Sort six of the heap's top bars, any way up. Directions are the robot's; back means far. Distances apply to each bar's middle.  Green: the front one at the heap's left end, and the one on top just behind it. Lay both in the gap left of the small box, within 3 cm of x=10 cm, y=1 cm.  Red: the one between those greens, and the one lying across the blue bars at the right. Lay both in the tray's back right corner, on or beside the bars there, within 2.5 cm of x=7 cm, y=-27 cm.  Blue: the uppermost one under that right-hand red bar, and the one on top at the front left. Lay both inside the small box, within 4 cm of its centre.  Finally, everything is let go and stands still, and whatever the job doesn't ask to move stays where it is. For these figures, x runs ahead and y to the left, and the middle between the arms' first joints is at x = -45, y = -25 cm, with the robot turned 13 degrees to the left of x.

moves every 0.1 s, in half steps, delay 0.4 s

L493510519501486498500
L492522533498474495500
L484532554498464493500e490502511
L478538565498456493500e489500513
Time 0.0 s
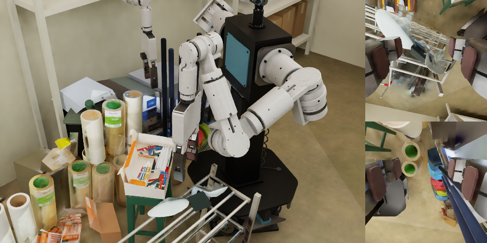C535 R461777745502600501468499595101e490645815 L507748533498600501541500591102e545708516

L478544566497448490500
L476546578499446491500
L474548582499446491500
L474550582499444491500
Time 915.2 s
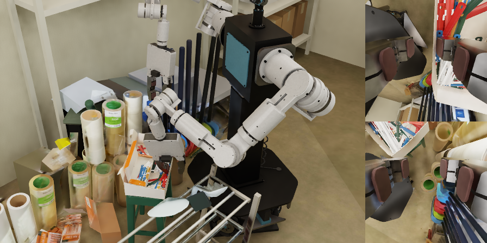C535 R472779697491599490429500570071e469655786 L494828622518593532403512520056e544748550

L496500501
L494500500
L494500500
L496500501
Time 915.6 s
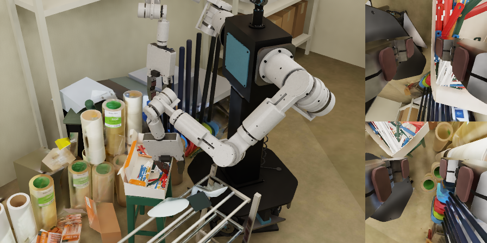C535 R472779697491599490429500570070e469655786 L493829622518593532403513519056e543747551

hold
hold
hold
hold
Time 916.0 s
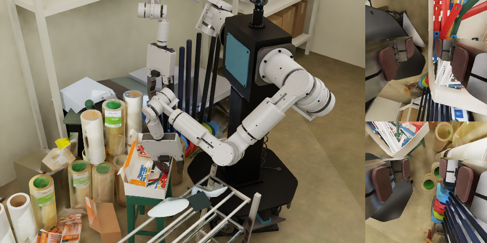C535 R472779697491599490429500570070e469655786 L492829622518593532403513519055e543747551

hold
hold
hold
hold
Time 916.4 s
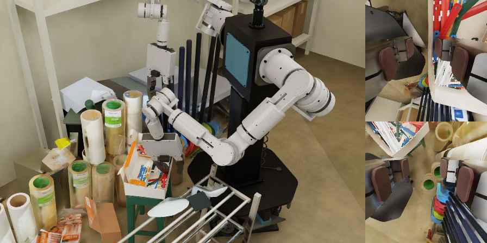C535 R472779697491599490429500570071e469655786 L492829622518593532403513519055e543747551

hold
hold
hold
hold
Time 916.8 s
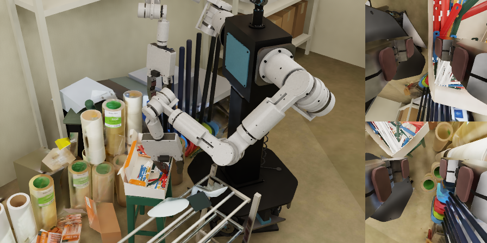C535 R472779697491599490429500570070e469655786 L492829622518593532403513519055e543747551

hold
hold
hold
hold
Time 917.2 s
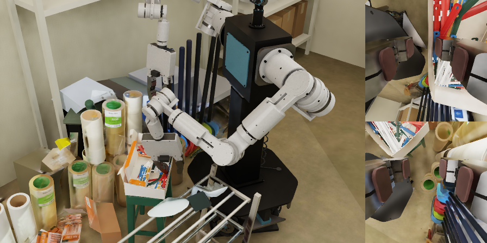C535 R472779697491599490429500570070e469655786 L492829622518593532403513519055e543747551

hold
hold
hold
hold
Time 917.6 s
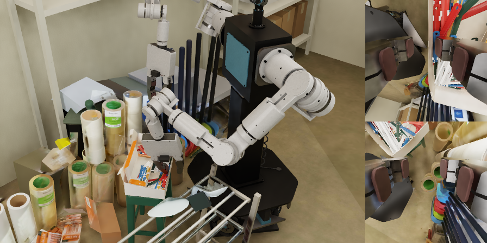C535 R472779697491599490429500570071e469655786 L492829622518593532403513519055e543747551

hold
hold
hold
hold
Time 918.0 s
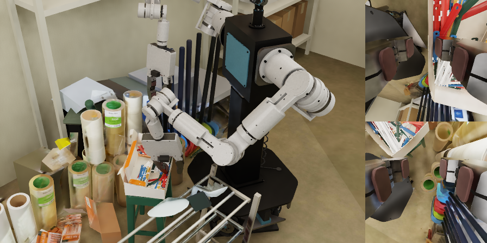C535 R472779697491599490429500570070e469655786 L492829622518593532403513519055e543747551

hold
hold
hold
hold
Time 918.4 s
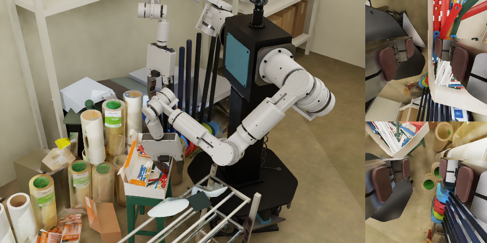C535 R472779697491599490429500570070e469655786 L492829622518593532403513519055e543747551

hold
hold
hold
hold
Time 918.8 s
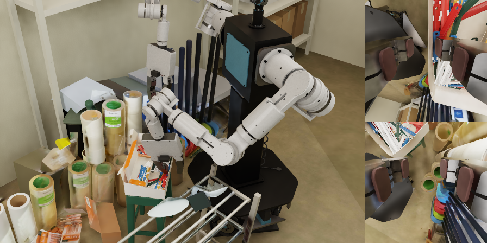C535 R472779697491599490429500570071e469655786 L492829622518593532403513519055e543747551

hold
hold
hold
hold
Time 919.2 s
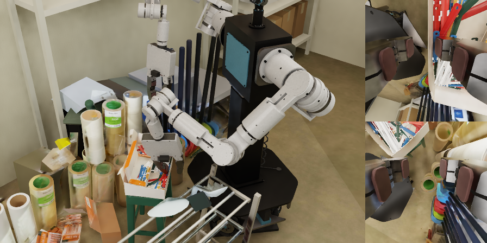C535 R472779697491599490429500570070e469655786 L492829622518593532403513519055e543747551

hold
hold
hold
hold
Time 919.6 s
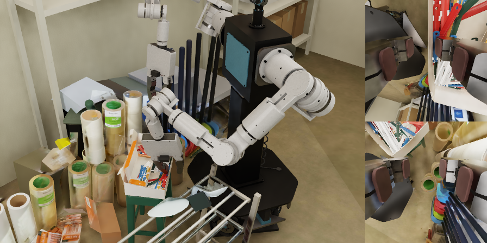C535 R472779697491599490429500570070e469655786 L492829622518593532403513519055e543747551

hold
hold
hold
hold
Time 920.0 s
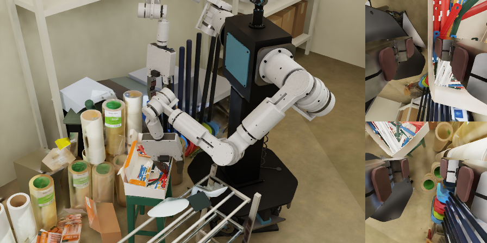C535 R472779697491599490429500570071e469655786 L492829622518593532403513519055e543747551

hold
hold
hold
hold
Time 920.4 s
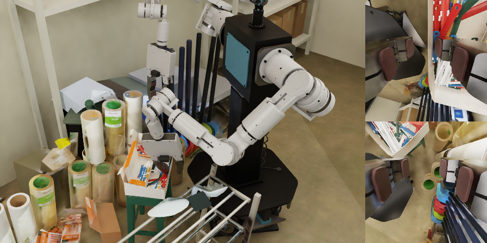C535 R472779697491599490429500570070e469655786 L492829622518593532403513519055e543747551

hold
hold
hold
hold
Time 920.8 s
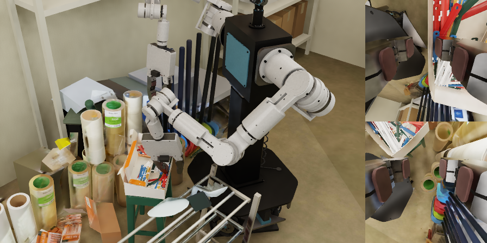C535 R472779697491599490429500570070e469655786 L492829622518593532403513519055e543747551

hold
hold
hold
hold
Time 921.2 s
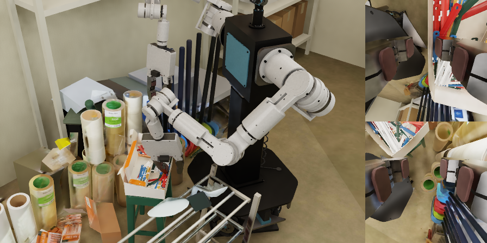C535 R472779697491599490429500570071e469655786 L492829622518593532403513519055e543747551

hold
hold
hold
hold
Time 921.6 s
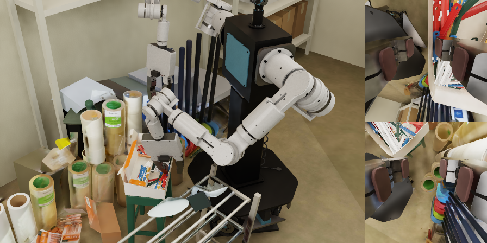C535 R472779697491599490429500570070e469655786 L492829622518593532403513519055e543747551

L504496499
L509490499
L510484508
L512482515500500500505
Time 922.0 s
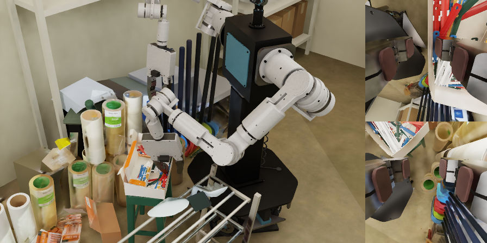C535 R472779697491599490429500570070e469655786 L492829622518593532403513519055e543747551

L512486536500500500505
L512490554
L511496562
L508502565500502500506
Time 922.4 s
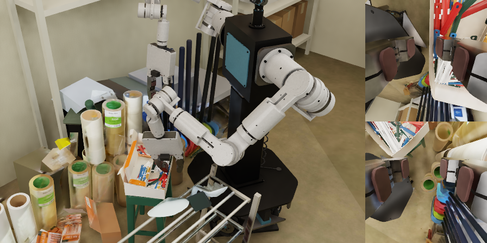C535 R472779697491599490429500570071e469655786 L493826622518593532403512519056e543747552

L505502538
L502500511
hold
L500500500500500500508
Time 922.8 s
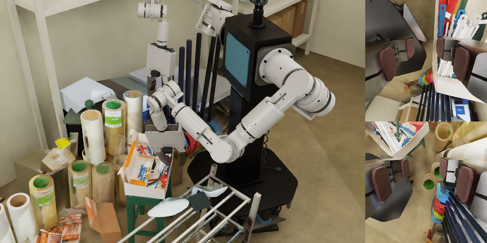C535 R472779697491599490429500570070e469655786 L495824633518593532403512519057e542747556

hold
hold
L500500500500500500506
hold
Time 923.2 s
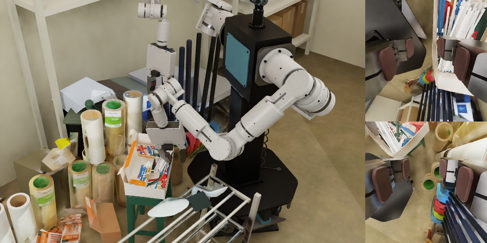C535 R472779697491599490429500570070e469655786 L496824637518593532403512520058e541747559

hold
hold
L500500500500500500508
hold
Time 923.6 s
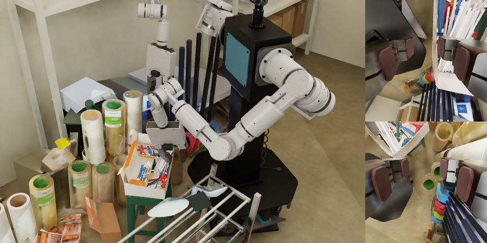C535 R472779697491599490429500570071e469655786 L496824637518593532403512520056e541747559

hold
L500500500500500500506
hold
hold
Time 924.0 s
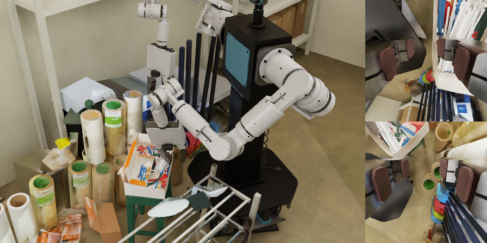C535 R472779697491599490429500570070e469655786 L496824637518593532403512520054e541747559

hold
L500500500500500500508
hold
hold
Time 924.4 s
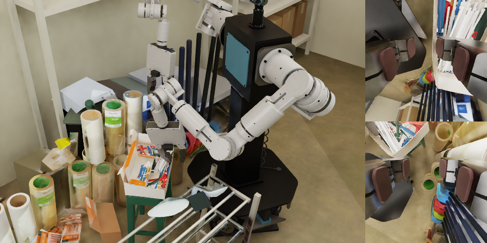C535 R472779697491599490429500570070e469655786 L496824637518593532403512520052e541747559

L500500500500500500506
hold
hold
hold
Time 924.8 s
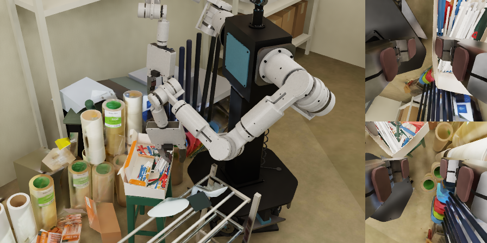C535 R472779697491599490429500570071e469655786 L496824637518593532403512520053e541747559

L500500500500500500508
hold
hold
L500500500500500500506
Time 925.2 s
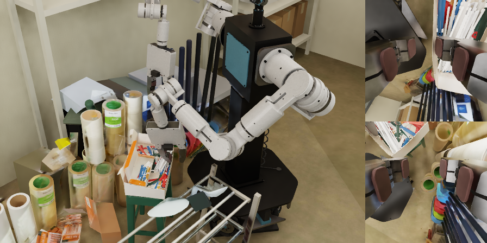C535 R472779697491599490429500570070e469655786 L496824637518593532403512520055e541747559

hold
hold
hold
L500500500500500500508
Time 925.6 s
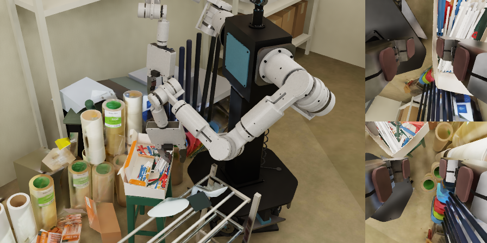C535 R472779697491599490429500570070e469655786 L496824637518593532403512520057e541747559

hold
hold
L500500500500500500506
hold
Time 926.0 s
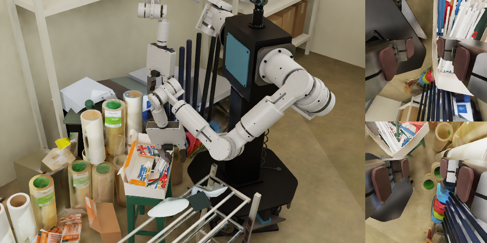C535 R472779697491599490429500570071e469655786 L496824637518593532403512520058e541747559

hold
hold
L500500500500500500507
hold
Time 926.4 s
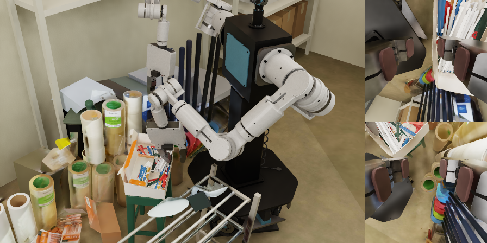C535 R472779697491599490429500570070e469655786 L496824637518593532403512520056e541747559

hold
L502500501500500500507
hold
hold
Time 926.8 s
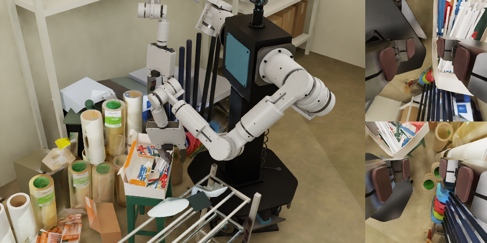C535 R472779697491599490429500570070e469655786 L496824637518593532403512520053e541747559

hold
L500500500500500500506
hold
hold
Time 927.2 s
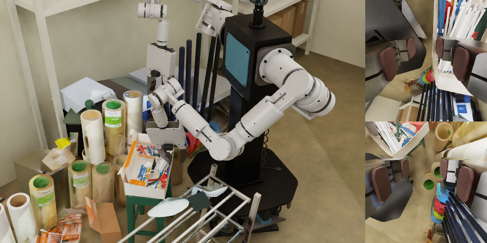C535 R472779697491599490429500570071e469655786 L496824637518593532403512520052e541747559

L500500500500500500507
hold
hold
hold
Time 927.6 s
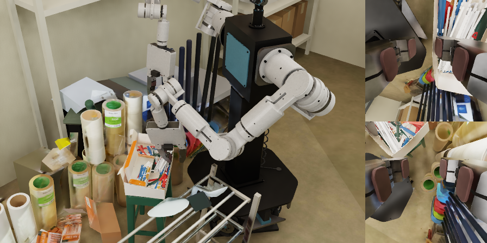C535 R472779697491599490429500570070e469655786 L496824637518593532403512520053e541747559

L500500500500500500507
hold
hold
L500500500500500500507
